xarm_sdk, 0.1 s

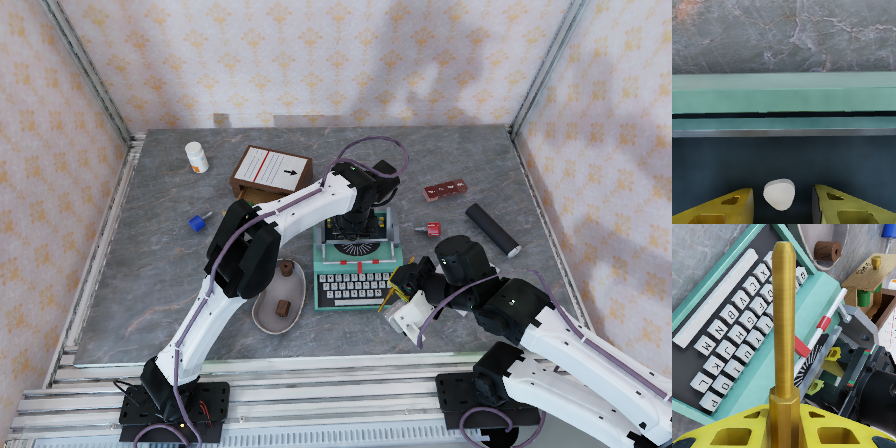R 176 -126 152, 45 60 -66, 39 53 75, 9. L 351 -54 59, 21 0 -98, 0 -100 0, 21. Camera -161 14 866, 56 -3 -83, -4 -100 1
right.set_servo_cartesian([175.9, -125.9, 151.9, 131.3, 0.4, 143.4])
right.set_gripper_position(85)
left.set_servo_cartesian([350.8, -54.4, 58.8, -179.7, -12.2, -0.3])
left.set_gripper_position(194)

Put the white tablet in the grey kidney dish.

right.set_gripper_position(0)
left.set_servo_cartesian([352.8, -51.7, 54.9, -179.9, -11.7, 0.3])
left.set_gripper_position(144)
